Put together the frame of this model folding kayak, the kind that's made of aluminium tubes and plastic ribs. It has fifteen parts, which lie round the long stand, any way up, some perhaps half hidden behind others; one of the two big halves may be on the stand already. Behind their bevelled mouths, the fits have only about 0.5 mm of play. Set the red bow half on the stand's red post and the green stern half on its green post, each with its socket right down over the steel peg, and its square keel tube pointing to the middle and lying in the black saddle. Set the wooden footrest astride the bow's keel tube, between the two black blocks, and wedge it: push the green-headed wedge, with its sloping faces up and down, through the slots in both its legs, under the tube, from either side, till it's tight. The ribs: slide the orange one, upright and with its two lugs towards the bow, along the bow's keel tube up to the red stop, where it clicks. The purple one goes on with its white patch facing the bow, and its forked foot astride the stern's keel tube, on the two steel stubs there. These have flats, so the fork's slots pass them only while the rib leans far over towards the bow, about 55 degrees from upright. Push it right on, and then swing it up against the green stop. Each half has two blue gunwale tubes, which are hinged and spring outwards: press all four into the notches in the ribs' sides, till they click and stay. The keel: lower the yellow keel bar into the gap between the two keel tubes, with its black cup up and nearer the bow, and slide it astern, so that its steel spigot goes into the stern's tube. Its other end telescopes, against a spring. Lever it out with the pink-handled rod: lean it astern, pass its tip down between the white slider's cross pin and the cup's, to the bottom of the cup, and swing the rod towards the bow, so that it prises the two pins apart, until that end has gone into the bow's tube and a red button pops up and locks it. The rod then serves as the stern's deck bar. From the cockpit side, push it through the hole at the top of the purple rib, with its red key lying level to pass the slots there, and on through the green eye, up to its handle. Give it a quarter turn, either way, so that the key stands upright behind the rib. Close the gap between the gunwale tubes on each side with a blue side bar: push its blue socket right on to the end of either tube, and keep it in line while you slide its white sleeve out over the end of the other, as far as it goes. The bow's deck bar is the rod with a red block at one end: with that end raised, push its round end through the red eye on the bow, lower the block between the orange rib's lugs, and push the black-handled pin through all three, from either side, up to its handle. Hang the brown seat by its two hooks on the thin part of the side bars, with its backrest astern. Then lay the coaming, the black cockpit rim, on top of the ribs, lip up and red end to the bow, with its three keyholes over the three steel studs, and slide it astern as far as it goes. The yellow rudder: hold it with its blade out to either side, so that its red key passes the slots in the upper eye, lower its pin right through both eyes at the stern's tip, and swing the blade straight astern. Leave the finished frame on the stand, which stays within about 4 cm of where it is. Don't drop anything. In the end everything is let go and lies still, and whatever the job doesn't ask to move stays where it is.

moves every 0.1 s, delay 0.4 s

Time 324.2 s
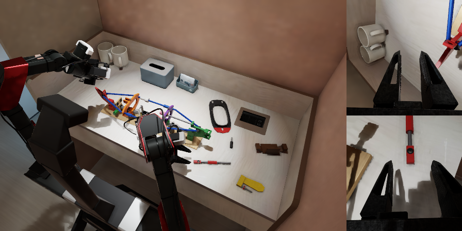C549 R517706378586551499499499400044 L422667456532571563485569430019

R504503499
R502502499
hold
hold
hold
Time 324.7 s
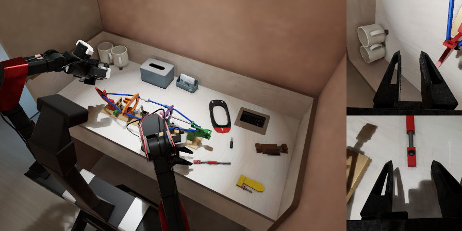C549 R519708378586551499499500400044 L422667456532571563485569430019

R505505499499501499490
R509508499499501499490
R510509499499501500494
R506506499
R505504499
R506504500
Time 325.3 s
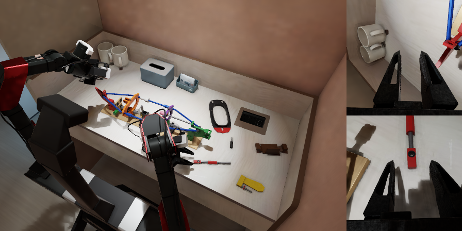C549 R520710378587550498498500400035 L422667456532571563485569430019

R507504499501501499500
R507504499
R504502499
R504502499
R504502500
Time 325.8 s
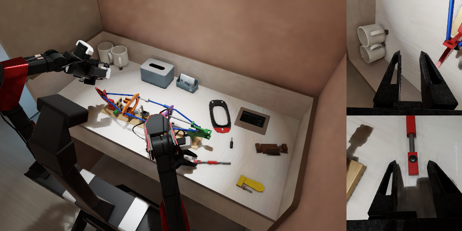C549 R523712378587550498498500400034 L422667456532571563485569430019

R503501500
hold
hold
hold
R500500500500500500465 L500500500500500500514
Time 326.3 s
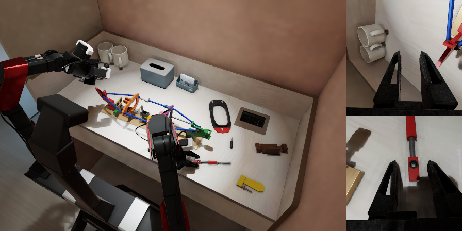C549 R525714378587550498497501400034 L422667456532571563485569430019

R500500500500500500465 L500500500501500500514
R500500500500500500480 L500500500500500500508
R500500500500500500489
R500500500500500500489
R500500500500500500489
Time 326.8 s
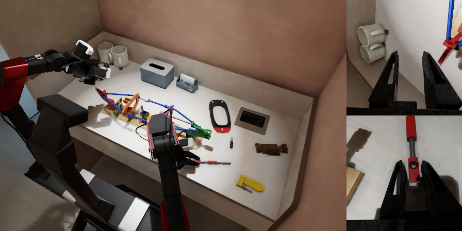C549 R525714378587549498497501400015 L422667457532571563485569430029

R500490500500500501490 L510499492500507497500
R499480500500499502490 L519498484500514495500
R497471498502498506490 L523497479500517494500
R494466498504497509490 L525497477499518494500
R492464495505494512490 L525497477499519494500
R491465494506491515490 L525497478500518494500
R490465493508490515490 L525498478500518494500
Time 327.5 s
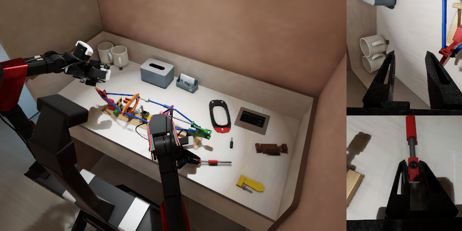C549 R525709377585552498499498400012 L428666452545569557479570432033

R490465492509489515490 L526499478499519494500
R488468492509487514490 L525499478499518494500
R488469493509486512490 L525499479499518495500
R488472495509485510490 L526498478499518495500
R487475498509485510490 L526497479499518494500
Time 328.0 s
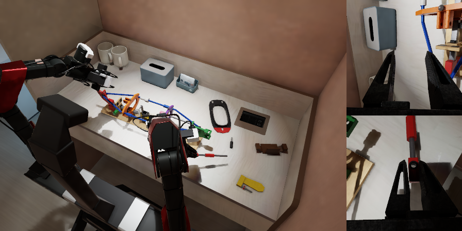C549 R520694375569571514515504401012 L441665441568563537466572440033

R487477498508484509490 L526496478500519493500
R487477498508483507490 L526497479500518494500
R487477499509483505490 L526498479499518494500
R486477500510483504490 L526497478499519494500
R486479502509483504490 L526498479500518494500
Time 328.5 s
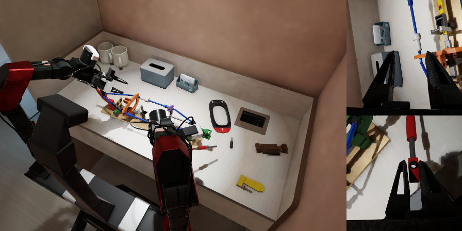C549 R513683373548579538540519410012 L453663430582556512456575451033

R485480503509483503490 L526497479500518494500
R486481505509483501490 L526498478499519494500
R485482505509483500490 L526498478499519494500
R485481504509483499490 L526498478499518494500
R485480503509483499490 L525498478499518493500
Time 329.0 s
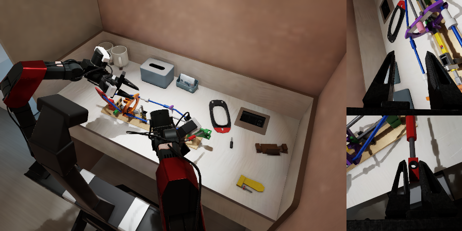C549 R506673374527575560564532431012 L466662420587546483451580465033

R486480502510485499490 L525498478500518493500
R488481502510487498490 L525499478499518494500
R492486500507490498490 L525498478499519495500
R494490500504493499490 L525499478499519495500
R497495499502497500490 L524499480499516495500
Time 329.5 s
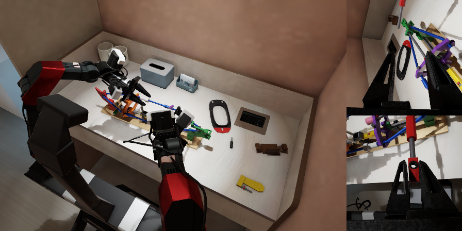C549 R499665377510566574581538456012 L477660410583537458451584478033

R499497500 L520500483500513495500
R499498500 L516499486500510496500
L512499488499507498500
L510500489500505498500
L507501491500503499500
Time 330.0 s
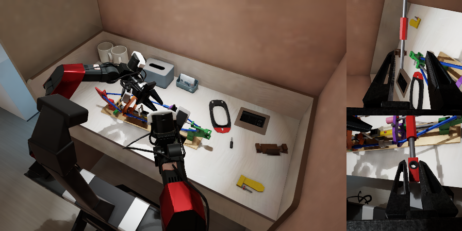C549 R496660377502560580587539470012 L489659399568528432455589492033

L506501492500503499500
L505501493500503499500
L503501495
L503502495
L504502494
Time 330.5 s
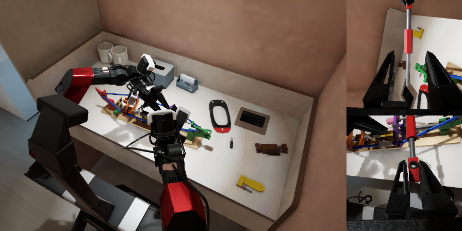C549 R496660377501559580587539470012 L494659395564526427457590495033

L505503494
L503503497
L501502499
hold
hold
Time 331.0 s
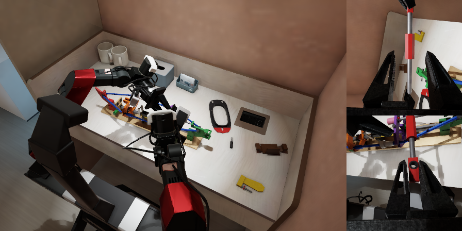C549 R496660377501559580587539470012 L495660393562526426458590496033

L505502495
L509504491
L507504491
L505504492
L505503493
L506502493
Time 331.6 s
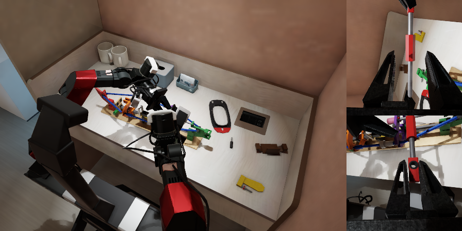C549 R496660377501559580587539470012 L497660391563526426458591496033

L505503494500499500500
L505503495
L503502494
L502501494
L502501495
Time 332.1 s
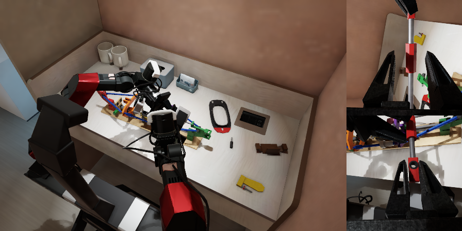C549 R496660377501559580587539470012 L500662388563526427458591496033

L502501497
L501501498
hold
hold
hold
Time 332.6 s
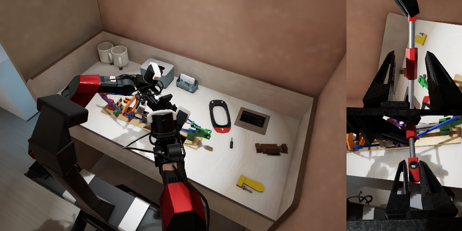C549 R496660377501559580587539470012 L501662386563526427458591496033

L501500499500500501467
L500500499500501500467
L500500499500501500481
L500500500500500500489
L500500500500500500489
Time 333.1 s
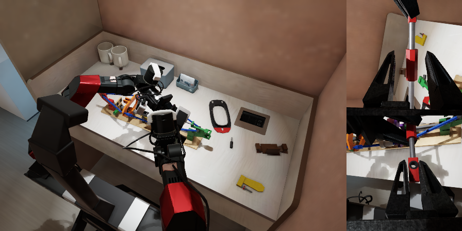C549 R496660377501559580587539470012 L502662386563526427458591496019

L500500500500500500489
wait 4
R500500500500500500514
R500500500500500500512
R500500500500500500509
hold
hold
hold
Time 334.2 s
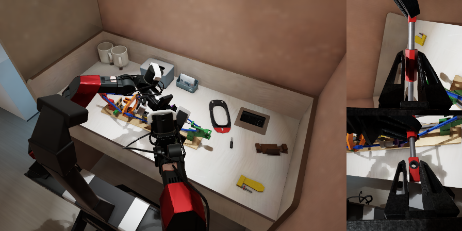C549 R496660377501559581587539470022 L502662386563526427458590496012

R500493492
R499486485
R497483480501498499500
R496484479500495498500
R493493479498491495500
R490499481497489493500
R488510482495486492500 L496503514499495505490
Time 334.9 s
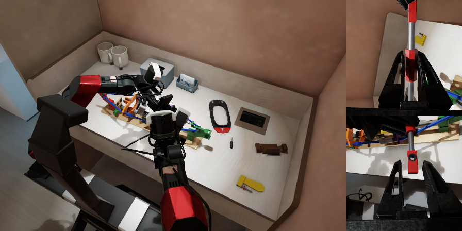C549 R496658373501560580587538470022 L502662386563526427458590496012

R487516483494484491500 L492506528497490511490
R493511489496491495500 L493503524497492508490
R493511489496491495500 L492501527497491507490
R491512486496487493500 L489504530496489510490
R493511488496490495500 L491503525497491508490
